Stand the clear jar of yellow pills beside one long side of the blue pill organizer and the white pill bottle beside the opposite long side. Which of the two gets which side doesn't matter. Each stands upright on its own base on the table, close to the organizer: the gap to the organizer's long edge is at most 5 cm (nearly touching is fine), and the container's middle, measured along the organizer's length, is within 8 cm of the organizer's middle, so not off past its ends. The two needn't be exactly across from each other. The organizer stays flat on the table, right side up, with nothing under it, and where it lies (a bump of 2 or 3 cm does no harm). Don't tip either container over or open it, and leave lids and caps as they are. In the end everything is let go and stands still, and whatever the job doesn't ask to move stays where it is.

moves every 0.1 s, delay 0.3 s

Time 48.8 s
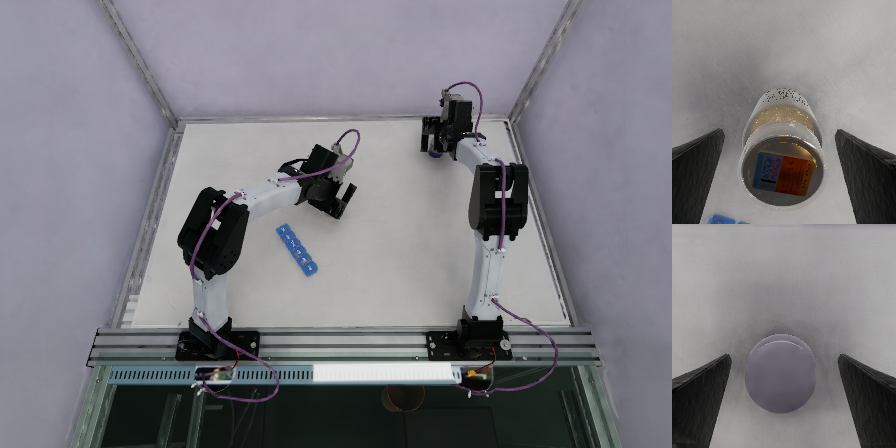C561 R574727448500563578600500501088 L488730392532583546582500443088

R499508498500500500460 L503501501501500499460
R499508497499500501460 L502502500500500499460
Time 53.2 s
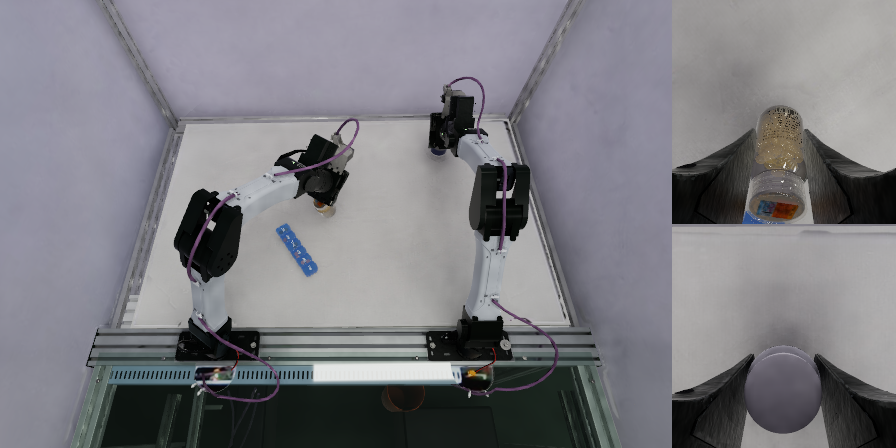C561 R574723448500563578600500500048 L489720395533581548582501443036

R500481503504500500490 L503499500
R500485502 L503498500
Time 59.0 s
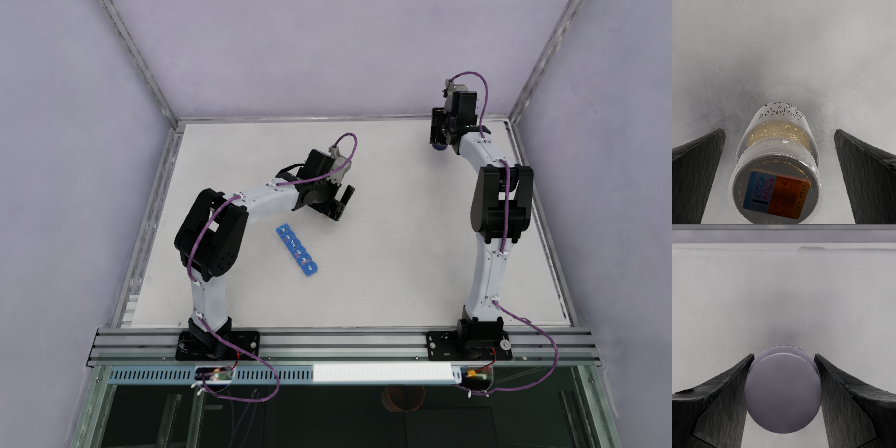C561 R574717449500560580600500500048 L488730393534580549582500443087

R500502501 L496512497498500501460
R500503501 L495512497498500501486
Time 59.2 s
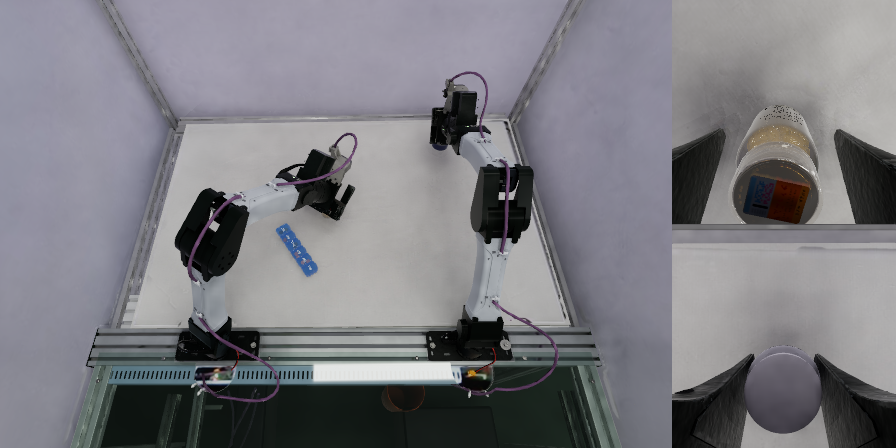C561 R574717449500560580600500500048 L488730394535579550582500443082

R500502501 L496512497498500501488
R500503501 L496512497498500501489
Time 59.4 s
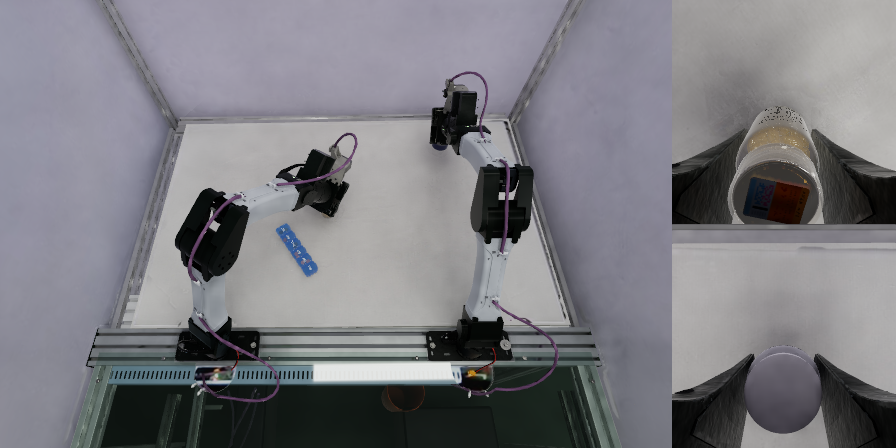C561 R574717449500560580600500500048 L488730394535579550582500443049

R500503501 L495512497498500501489
R500503501 L497497499499500501490
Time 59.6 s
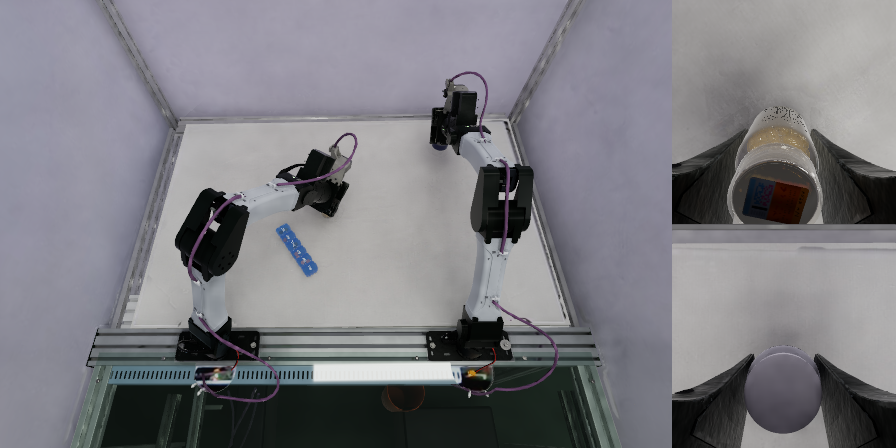C561 R574717449500560580600500500048 L488730394535579550582500443048

R500502501 L498483500500500500490
R500503501 L498471500
R500502502 L498459501
R500502501 L499455502
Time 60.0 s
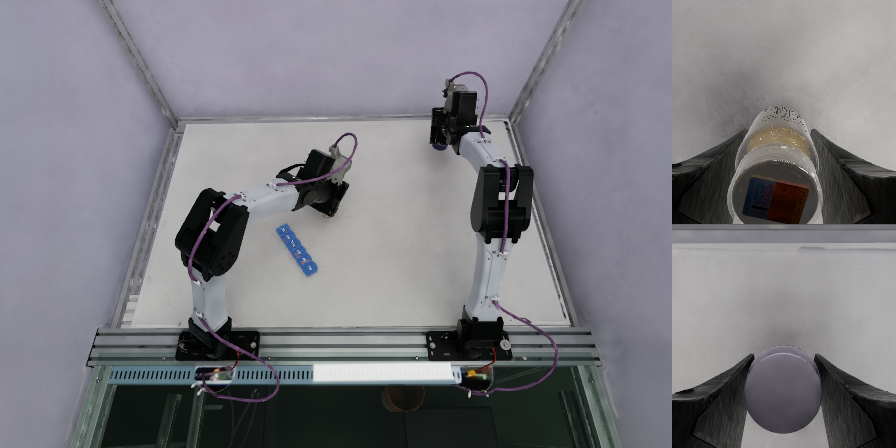C561 R574717449500560580600500500048 L488730394535579550582500443048

R500503501 L498456501
R500502501 L496470498
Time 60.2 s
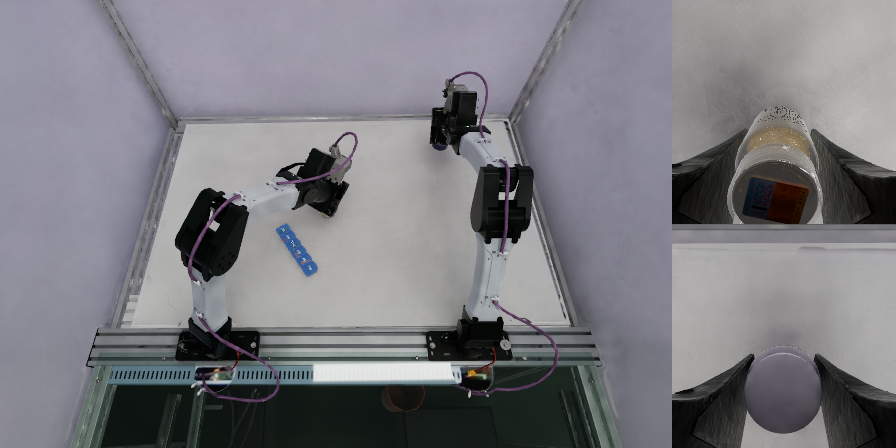C561 R574717449500560580600500500048 L488729394534580549582500443048

R500502501 L494485496500500500490
R500502501 L494491497
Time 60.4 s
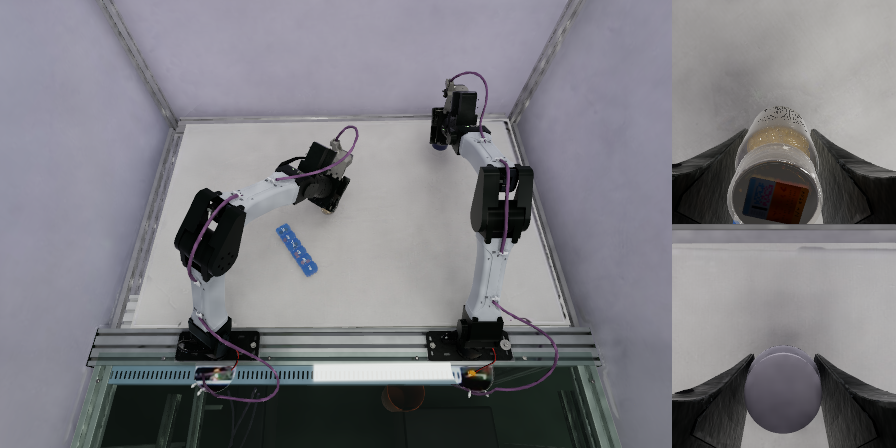C561 R574717449500560580600500500048 L489724394534580549582500443048

R500502501 L495492498
R500502501 L496492499
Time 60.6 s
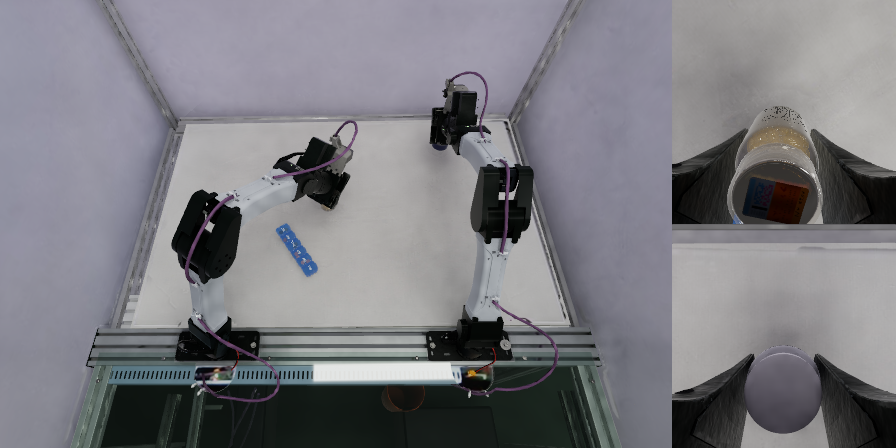C561 R574717449500560580600500500048 L489721394534580549582500443048

R500502501 L497491499
R500502501 L498491499
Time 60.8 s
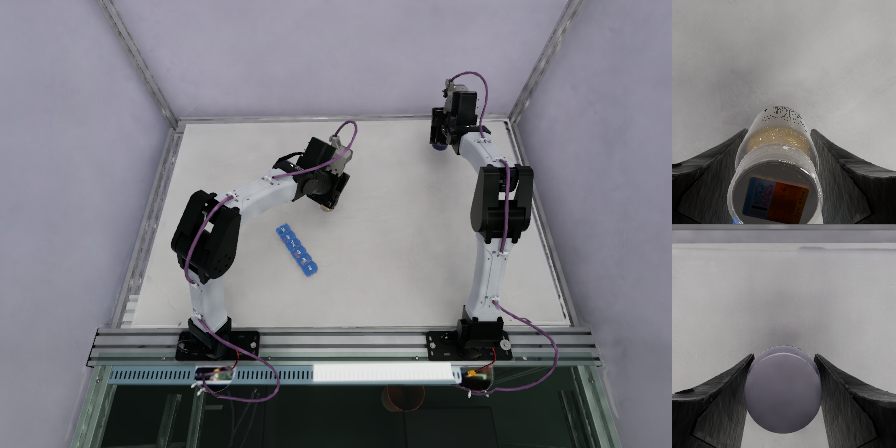C561 R574717449500560580600500500048 L488721394534580549582500443048

R500502501 L498491499
R500502501 L498491499
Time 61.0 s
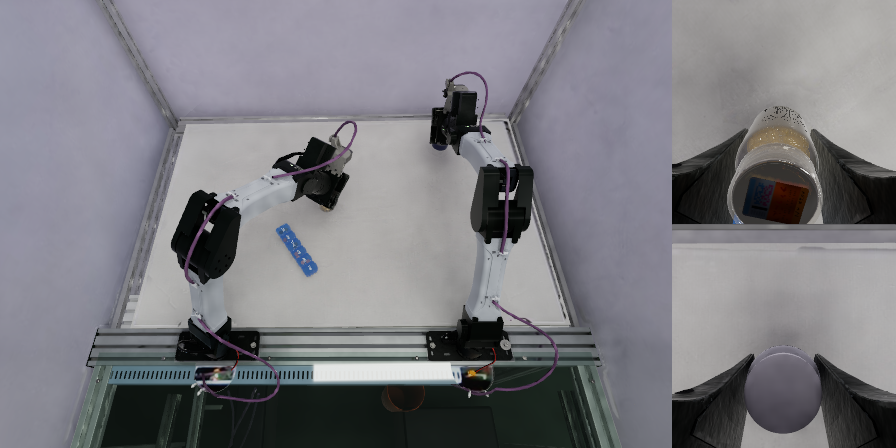C561 R574717449500560580600500500048 L488721394534581548582500443048

R500502501 L497491499
R500502501 L497491499
R500502501 L498491499
R499502501 L498491500
R499502501 L498491500
R500502501 L498490500
R500503501 L498490500
R500503501 L498491500
R485501492500496500490 L486492487501499500490
R470500484500493501490 L474493474501497500490
R458500474499490500490 L459491457501496500490
R445498464499486501490 L453486452503494498490
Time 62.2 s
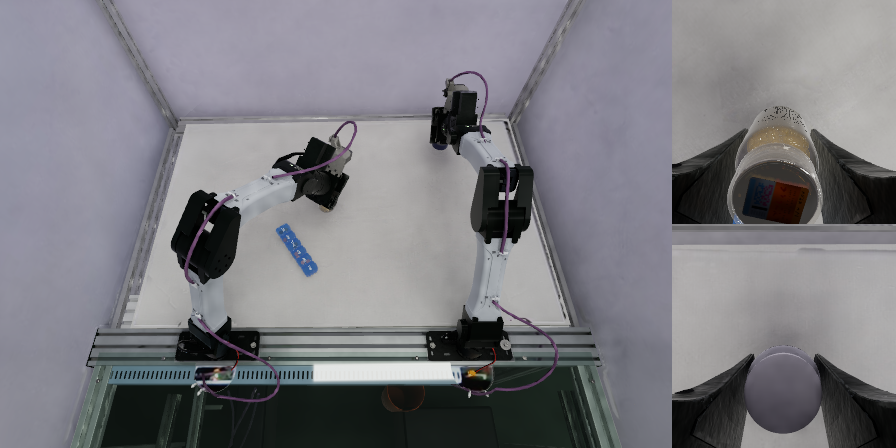C561 R574717449500560580600500500048 L488722394533581548582500443048

R439493461500484501490 L451485452505493497490
R440491460501484501490 L451488452505493497490
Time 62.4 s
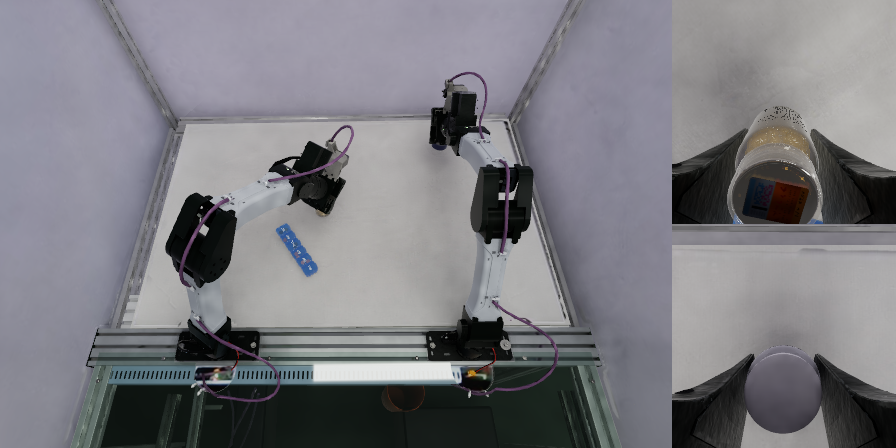C561 R572718448499560580600500502048 L483723388532583546582500443048

R443493460501485501490 L452495452503493499490
R444498459501485501490 L453500451502493500490
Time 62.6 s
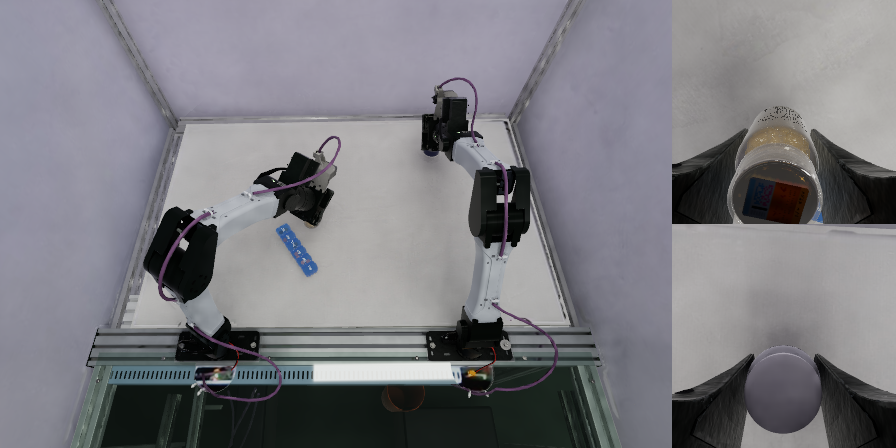C561 R564718443494561579600500507048 L476721379531583547583500444048

R444502457500484500490 L459504457500494501490
R444504456499484500490 L463508460499494501490
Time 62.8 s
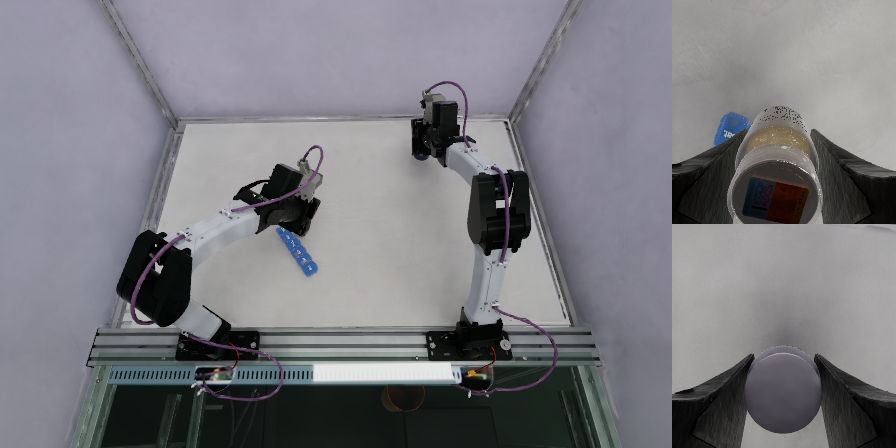C561 R556716437488560579599500515048 L468719371531581549584500446048

R445503455499484500490 L471514470498495501490
R445502455499484501490 L476519475498496501490
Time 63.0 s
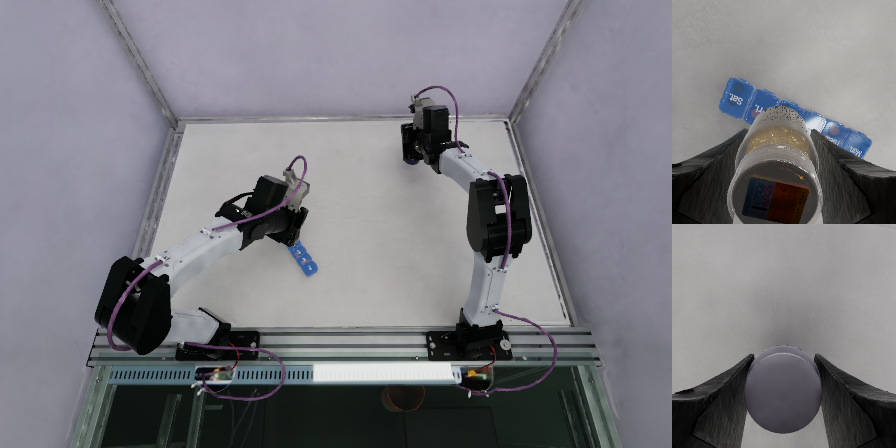C561 R548715432483560578598500521048 L462718364531579552585500448048

R447502453499485501490 L482528482498496502490
R448503453499485501490 L486533486498497501490
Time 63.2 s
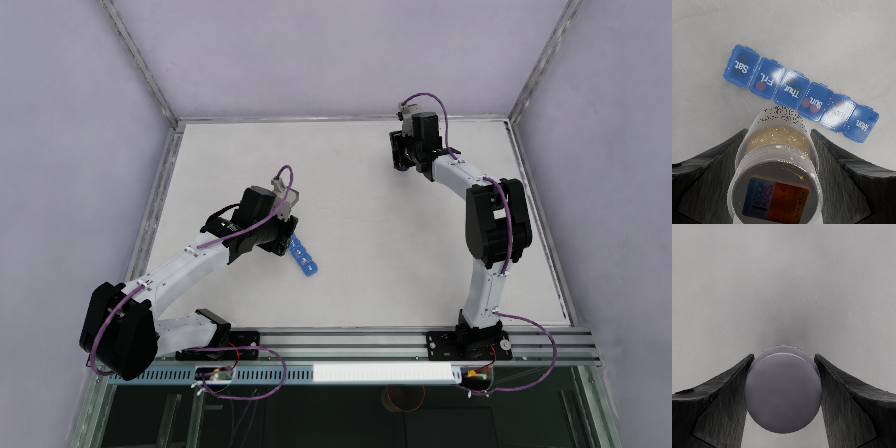C561 R541716428479560577596500527048 L458717359531579553586500449048

R449504452499485500490 L492533493
R450506452499486500490 L495529499500498501490
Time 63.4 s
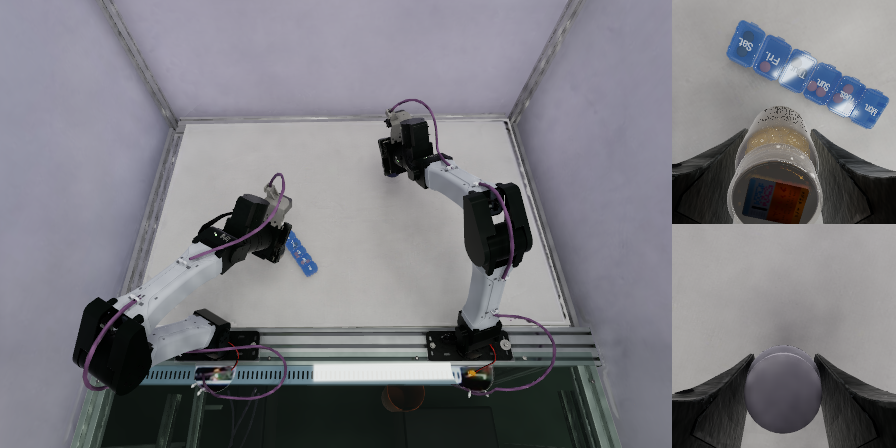C561 R531715421472560575593500536048 L453719355530579554587500451048

R451506452498486500490 L500519505
R453507451498486500490 L502515507
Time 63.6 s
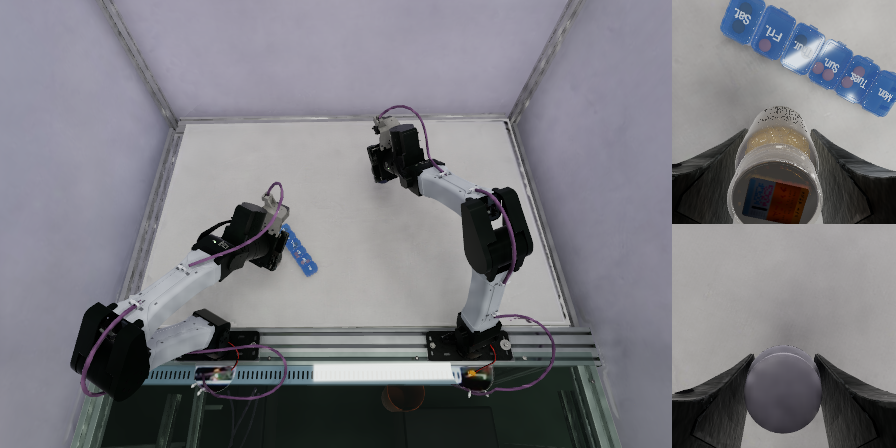C561 R523714415466559573591500542048 L451725351528581552588500452048

R454507451498487500490 L501514505
R456507450498487500490 L500514503
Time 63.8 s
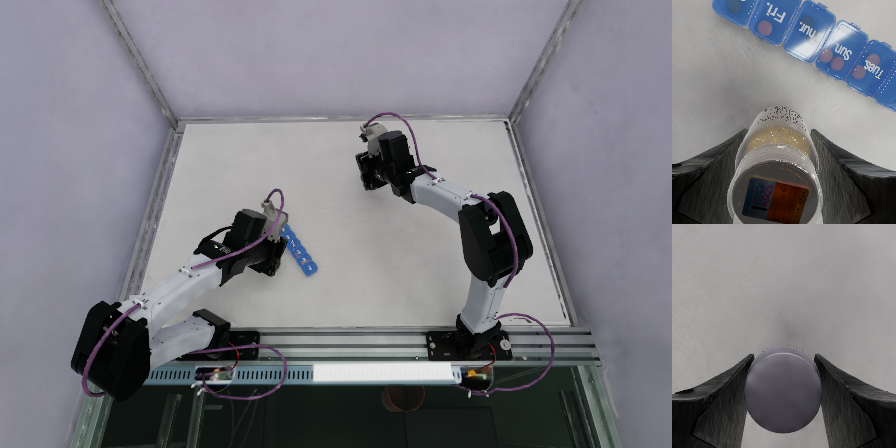C561 R514714409460559570587500549048 L450729350528581551588500452048

R456507450498487500490 L498513501
R457507450498488500490 L497513498
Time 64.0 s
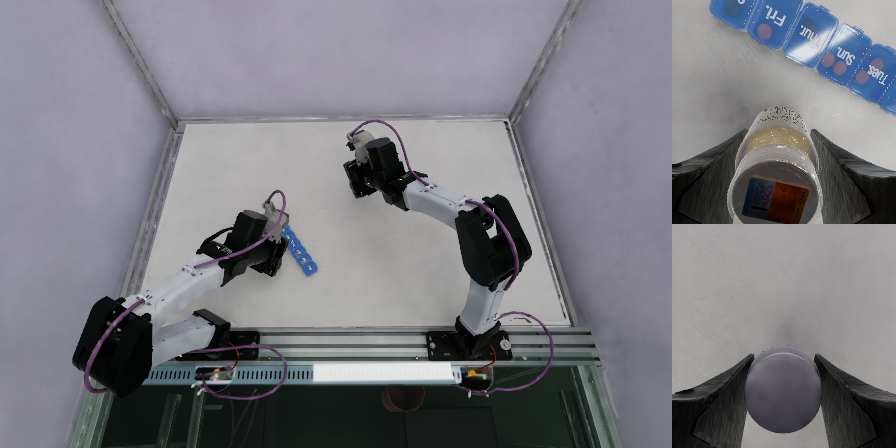C561 R506714403455559567583500556048 L451730351528581552588500452048

R462507454497489499490 L496514496497499502523
R466507458497491499490 L496514495497499502523
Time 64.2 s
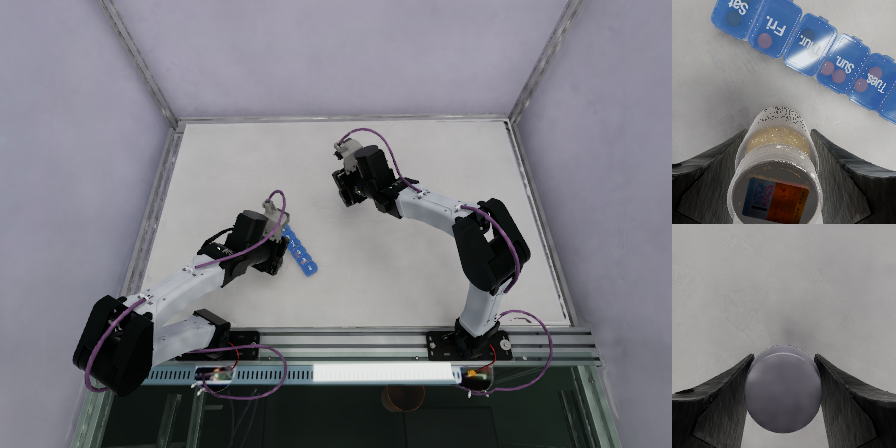C561 R500714398451559564579499561048 L451730352529579553588500452048

R473511464497493499490 L495513495497499502520
R479515469496495499490 L496511496497498502500
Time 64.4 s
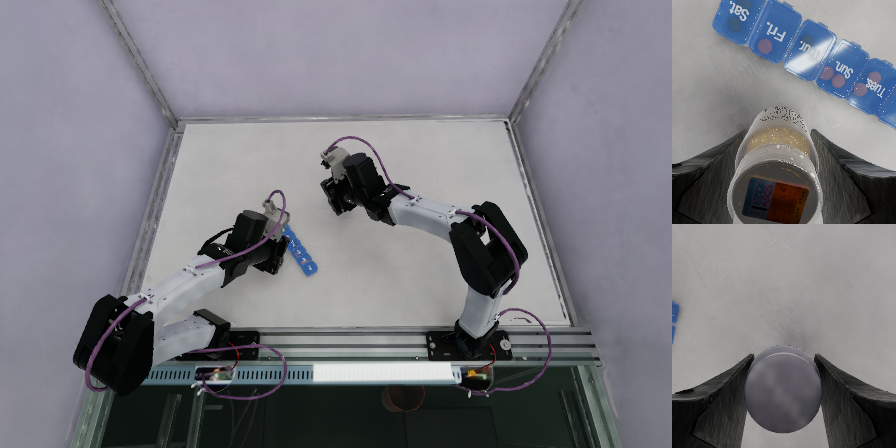C561 R491714390445559559573499568048 L451730353530578555588500452049

R484521473496496498490 L497493497499498501500
R487528475496496498490 L496477496500499500500
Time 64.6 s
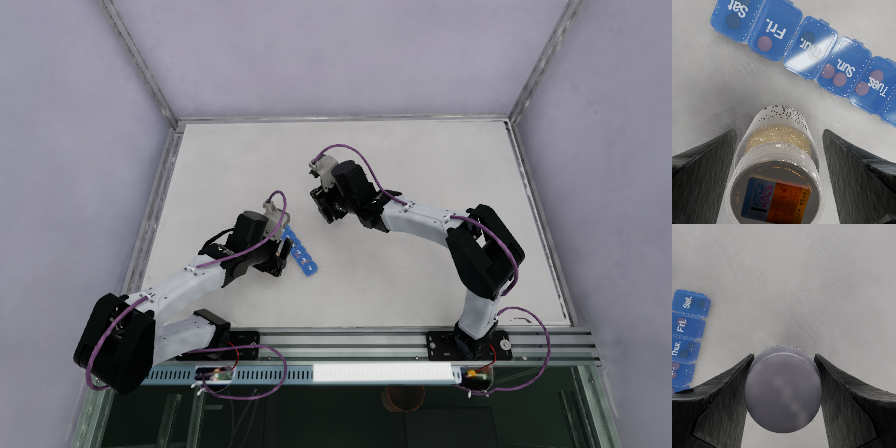C561 R485714384441559556569499573048 L451731353529579554588500452069

R490539479496497497490 L491456487
R494550481495498497490 L488438480
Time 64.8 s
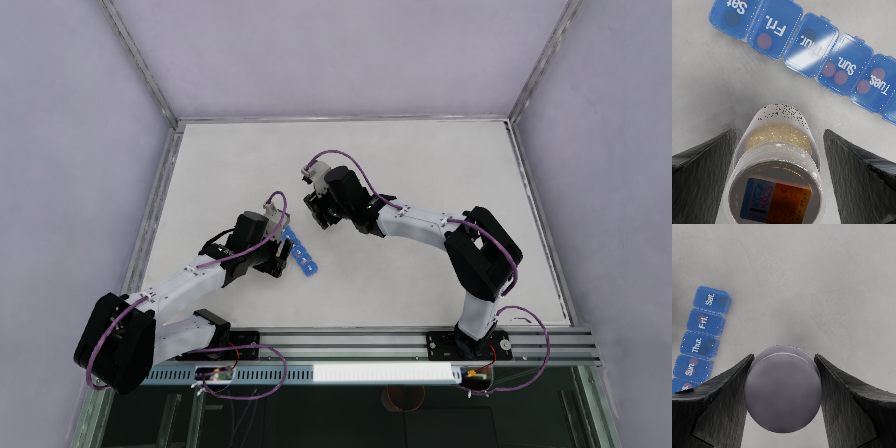C561 R481714380439559554566499575048 L451731352529579553588500452069

R499555484494499496490 L480432465
R503551487494500496490 L474438452494499503500
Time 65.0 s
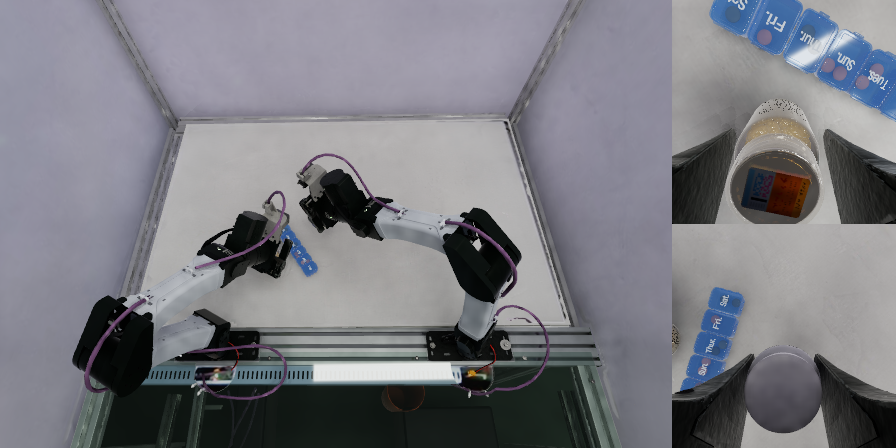C561 R478713378437557553564499577048 L451729352529579554588500452069

R503539490496501497490 L473463451490499505500
R502531491497501498490 L476484456489499506500
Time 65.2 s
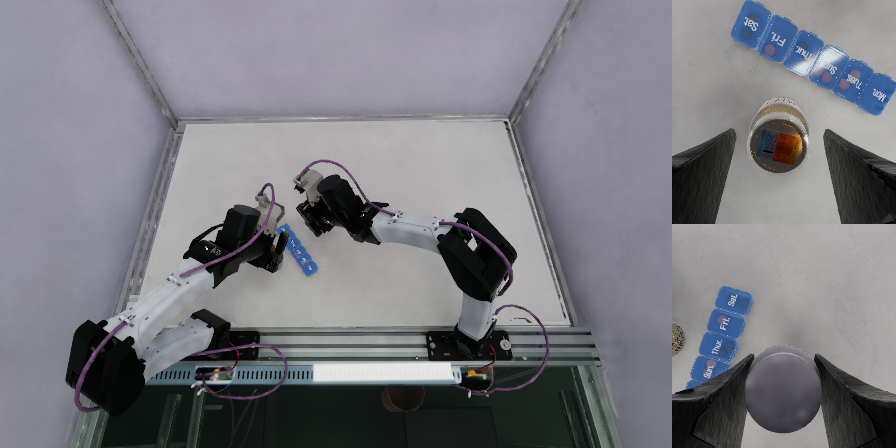C561 R476718376437558552563499578048 L451716352532574559588500452069

R503530491497501498490 L482505468488499506500
R504533489496500498490 L488512479489500506500
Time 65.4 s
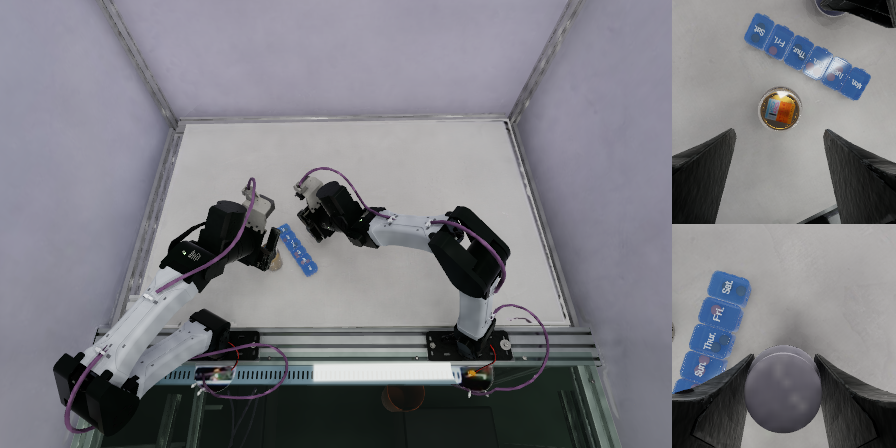C561 R477723376438559551562499578048 L448703347533571562588500453069

R505533488495500497490 L493509488492500504500
R505530488495500496490 L496505494495500502500
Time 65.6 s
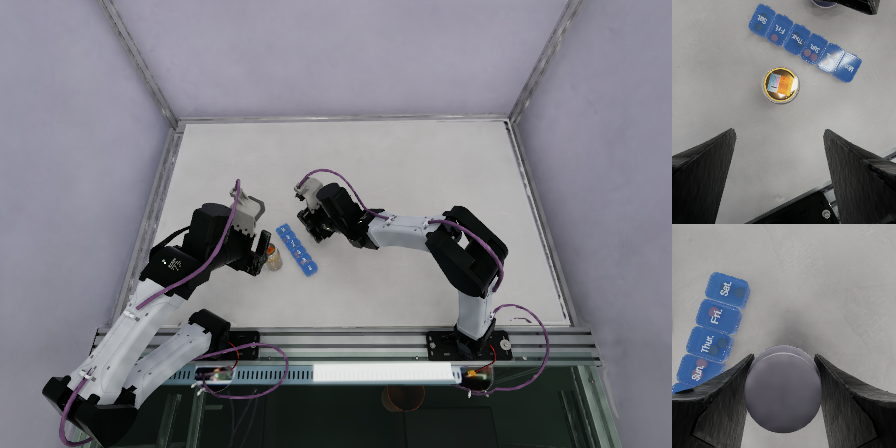C561 R476724376437558552563499578048 L445698342533572561588500453069

R505526488495500496523 L498503497497500502500
R505524489495500497523 L499502498
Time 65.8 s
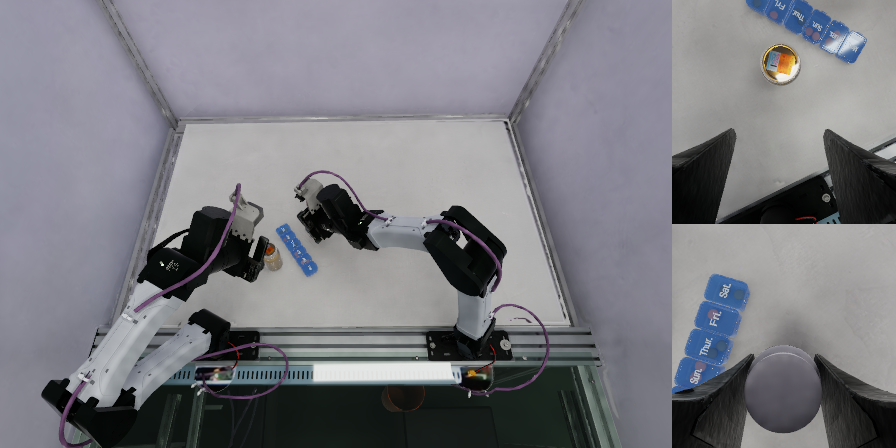C561 R476725376437557552563499578048 L444700339531576557588500453069

R505524489495500497520 L500501499
R506525488494500496500 L500501499
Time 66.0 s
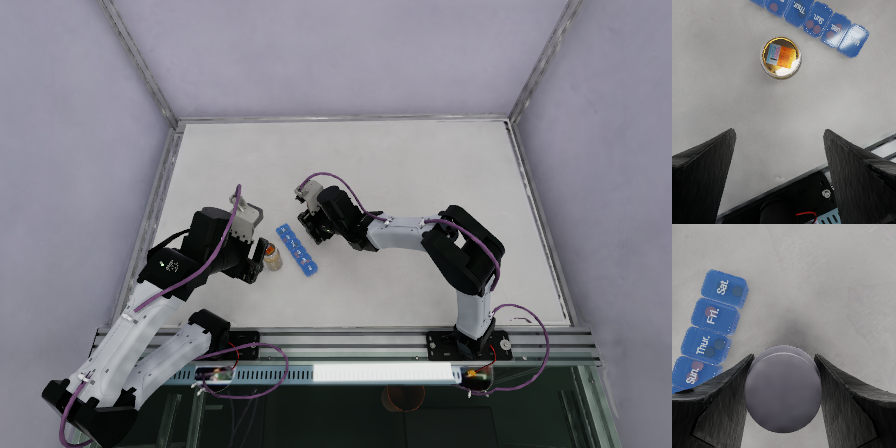C561 R476726376437558552563499578049 L443700338530577556588500453069

R507526487494500496500
R507527487494500495500
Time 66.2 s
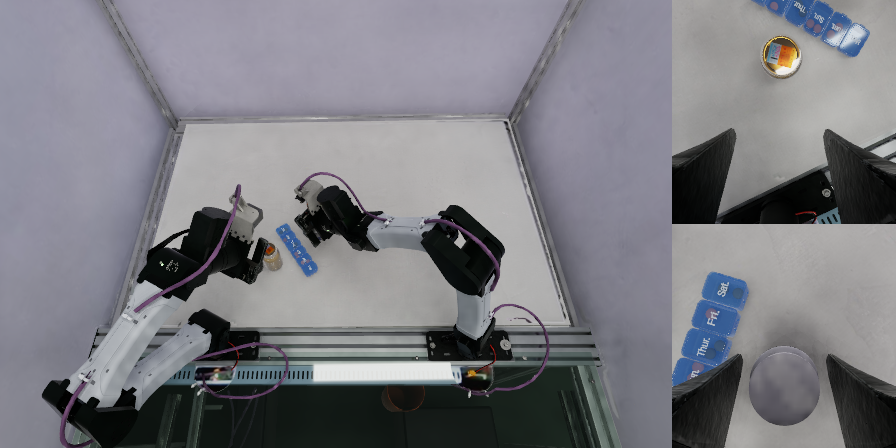C561 R476726377436557552563499578070 L443700338530577556588500453069

R507527487494500495500
R507509487494500496500
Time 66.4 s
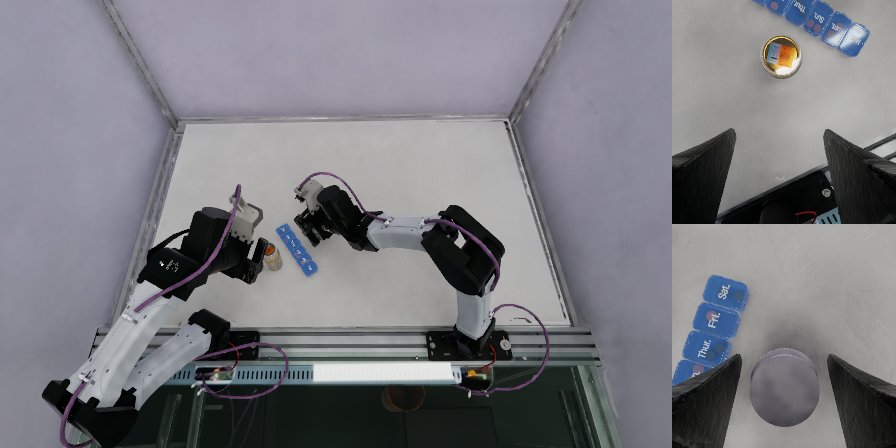C561 R476725377436556552563499578070 L443700338530577556588500453069

R507492486495500497500
R516470480495500497500
R522447475496500498500
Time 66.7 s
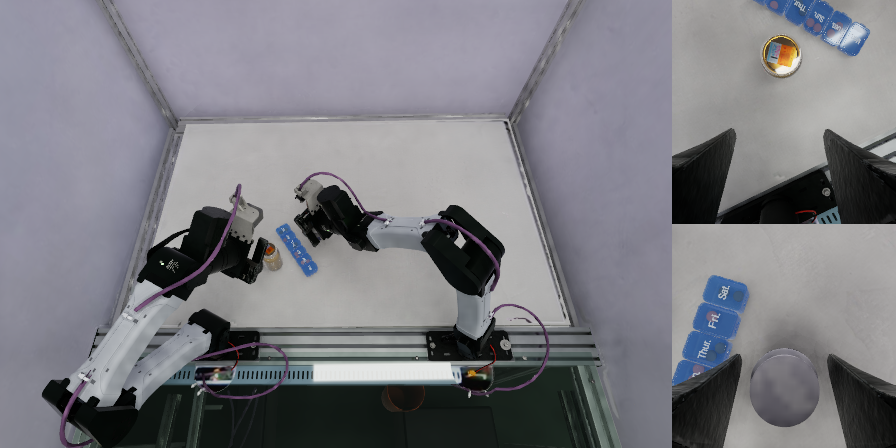C561 R476725377436556552563499578070 L443700338530578556588500453069

R530429469497500499500
R536428464497500499500
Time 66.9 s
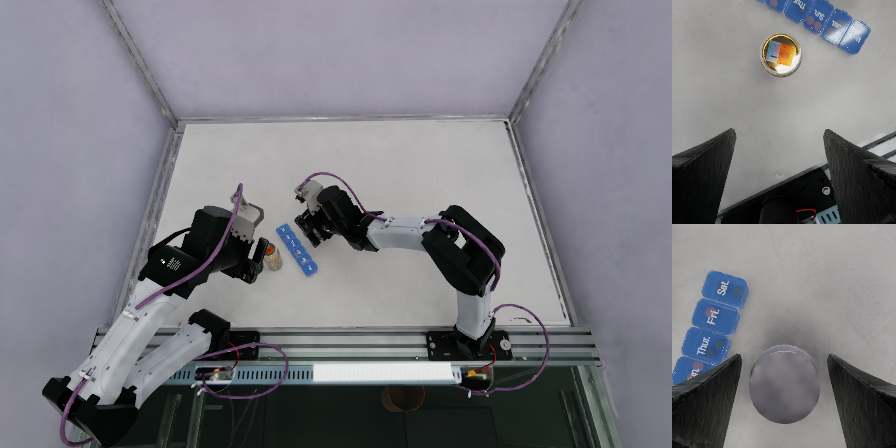C561 R477725376437558552563499578070 L443701338529578555588500453069

R537460464494500495500
R534494466491500492500
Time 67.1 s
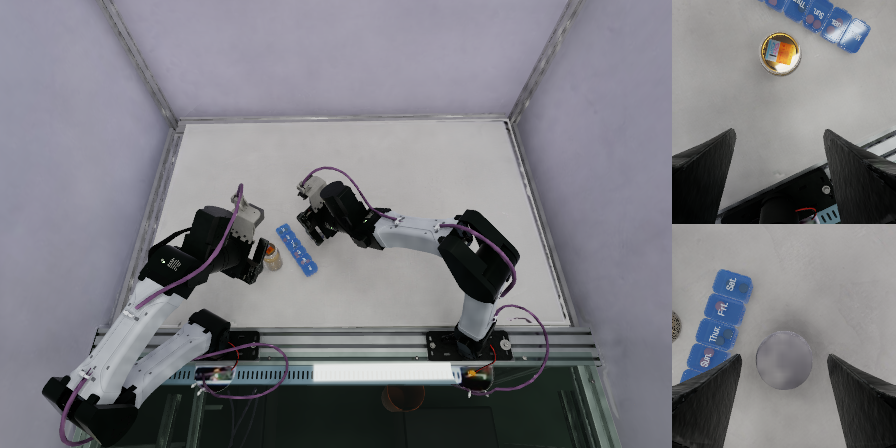C561 R479715374436557552563499578070 L443701337529579554588500453069

R524519476489501490500
R517528485490501490500
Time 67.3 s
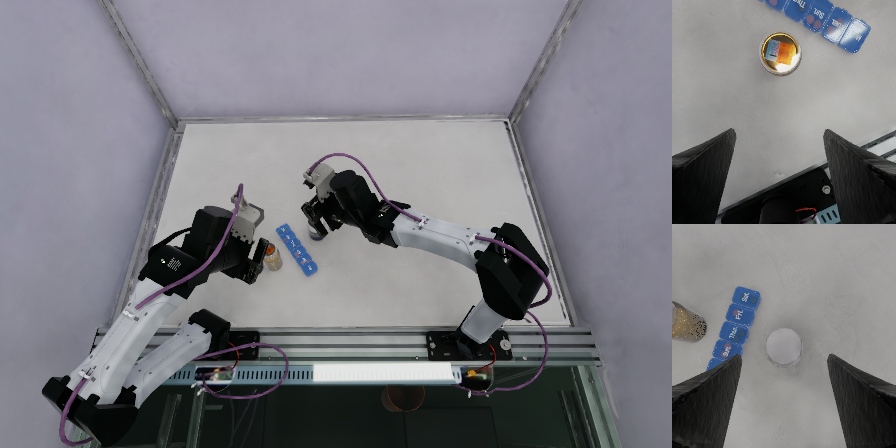C561 R483698371434551554563499578070 L443701337529579554588500453069

R512527489491501492500
R509523491493501494500
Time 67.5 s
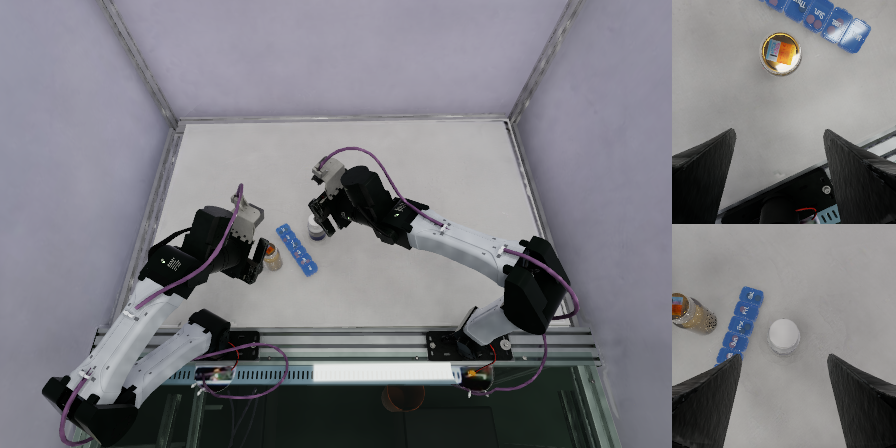C561 R487692367433551555563499578070 L443701337529579555588500453069

R508520492494501495500
R507520492494501495500
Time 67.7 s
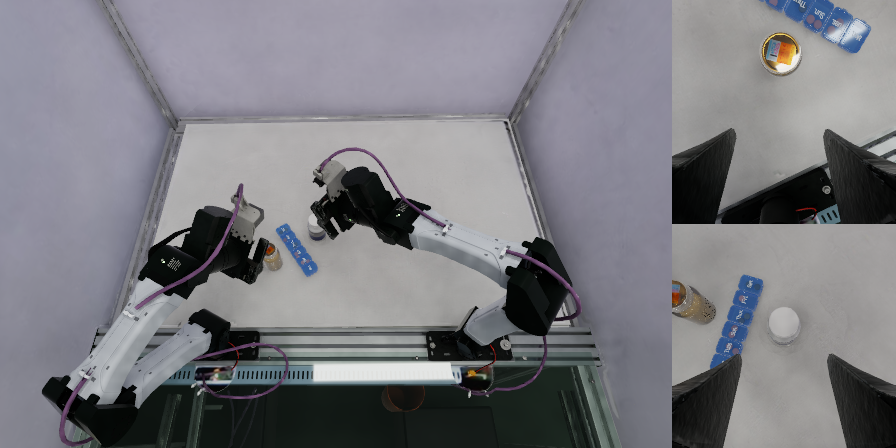C561 R488694366435554553563499578070 L443701337529579555588500453069

R507520492494501495500
R507520492494501495500
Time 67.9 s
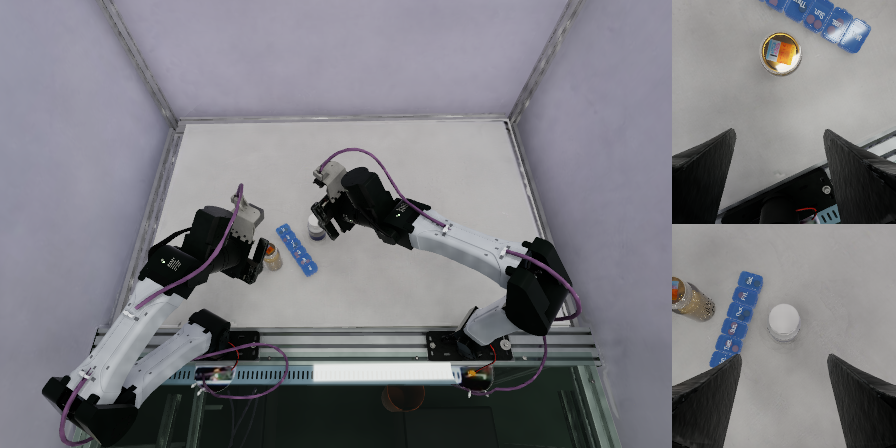C561 R488694366435555553563499578070 L443701337529579555588500453069

R507520492494501495500
R507519492494501495500
R507519493494501495500
R505516494495500496500
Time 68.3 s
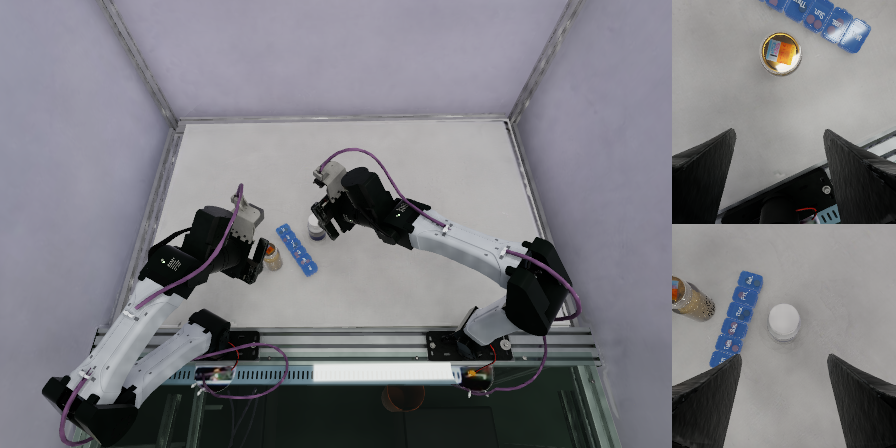C561 R489694366435555553563499578070 L443701337529579555588500453069

R504515495496500497500
R503513496497500497500
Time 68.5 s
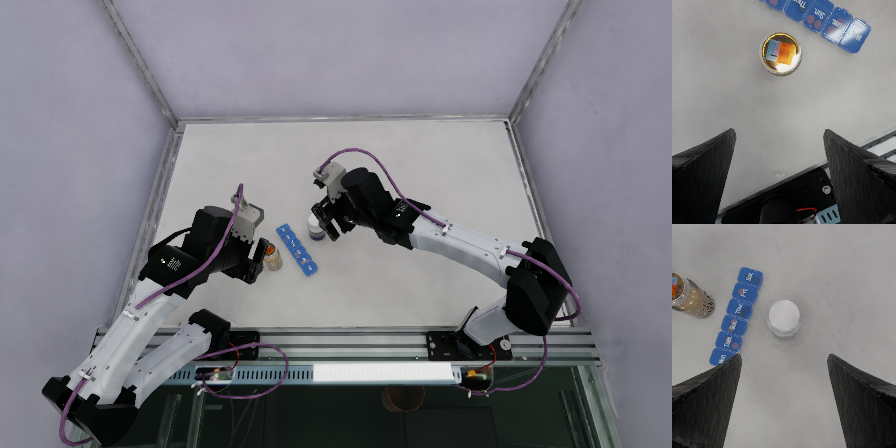C561 R489695365436556552563499578070 L443701337529579555588500453069

R503513496497500498500
R503513496497500498500
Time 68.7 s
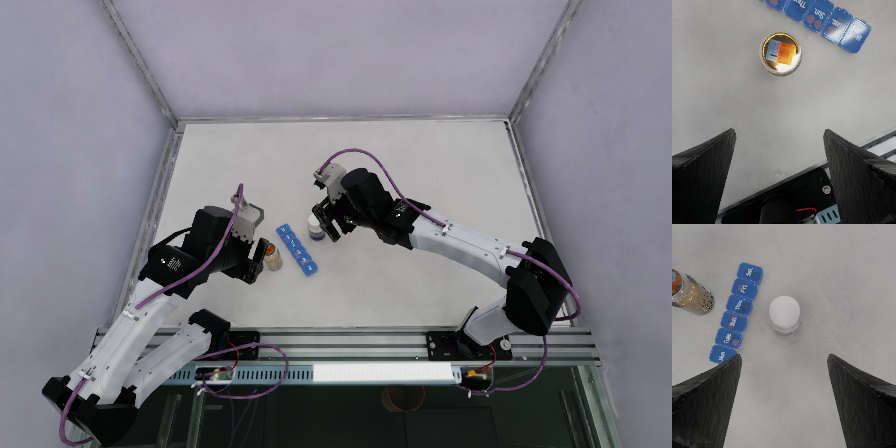C561 R490696365437557552563499578070 L443701337529579555588500453069

R503513496497500498500
R503513496497500498500
R503513496497500498500
R502511497497500498500
R501507498
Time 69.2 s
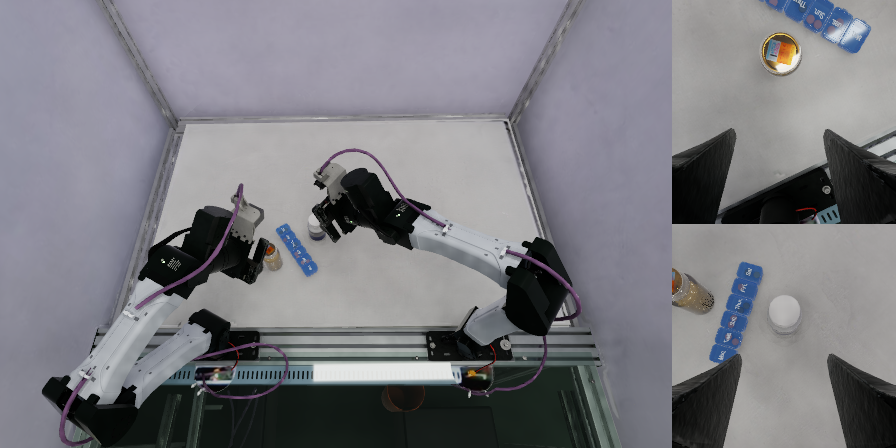C561 R490696365437558552563499578070 L443701337529579555588500453069

R500504499
R500503499
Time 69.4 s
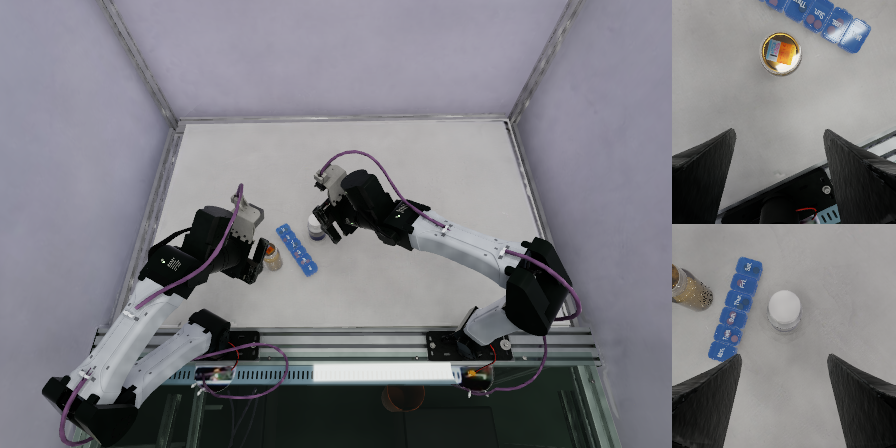C561 R490697365437559551563500578070 L443701337529579555588500453069

R500503499
R500504499
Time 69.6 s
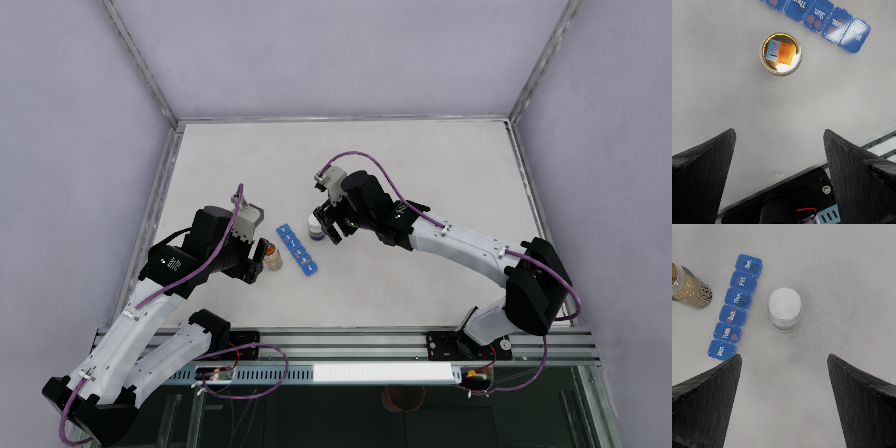C561 R490698364438559551563500577070 L443701337529579555588500453069

R500503499
R500503499
R500503499
R500504499
R500504499
R500503499
R500503499
R500503499
R500503499
R500503499
R499503499
R499503500
R499502500
R499502500
R499502500
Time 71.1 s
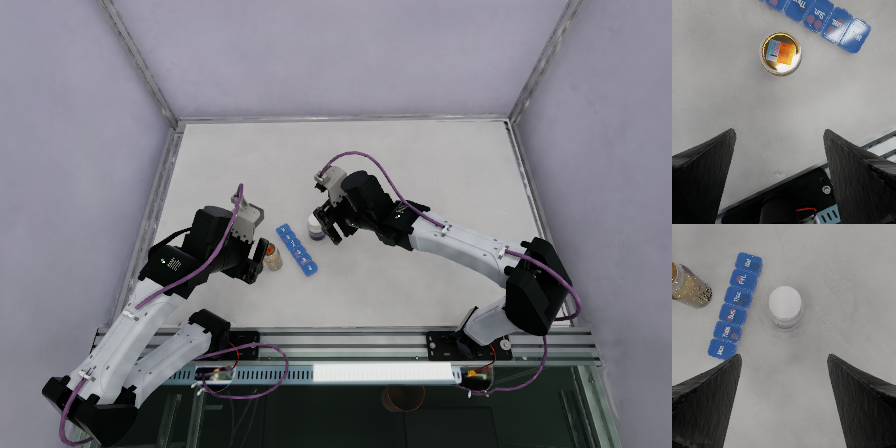C561 R491698364438560551563500577070 L443701337529579555588500453069

hold
hold
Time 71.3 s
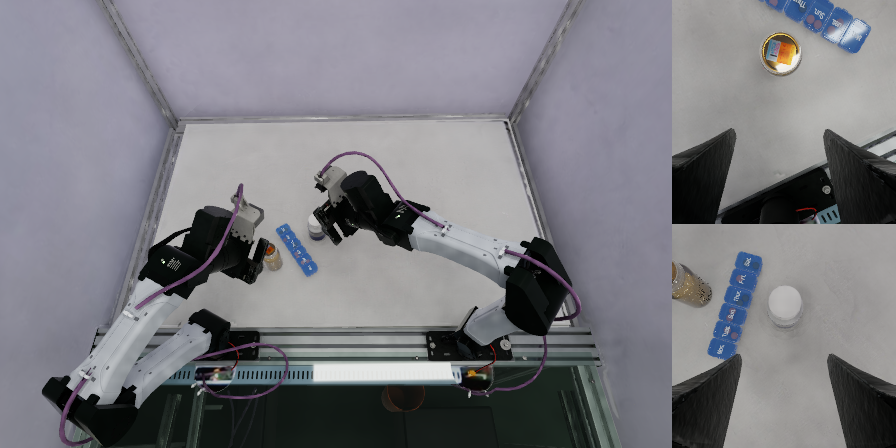C561 R491698364438560551563500577070 L443701337529579555588500453069

done
